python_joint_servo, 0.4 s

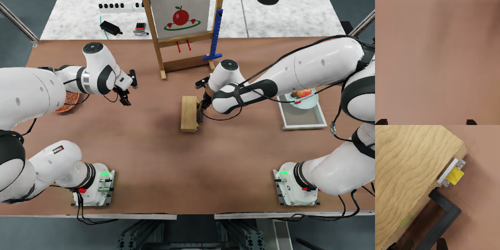R joints 23 23 26 -126 4 155 5, 370 -63 80, -4 22 -97, 61 -77 -20, 23. L joints 40 -18 -66 -148 -23 138 69, 399 354 154, 0 0 -100, -97 -23 0, 71. Camera -58 18 928, 36 1 -93, 0 -100 -1
right.servo_j([0.393, 0.395, 0.447, -2.197, 0.073, 2.697, 0.092])
right.gripper.move(0.023)
left.servo_j([0.703, -0.310, -1.156, -2.580, -0.409, 2.412, 1.200])
left.gripper.move(0.071)

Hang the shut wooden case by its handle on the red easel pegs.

right.servo_j([0.571, 0.389, 0.301, -2.129, -0.012, 2.565, 0.566])
left.gripper.move(0.070)
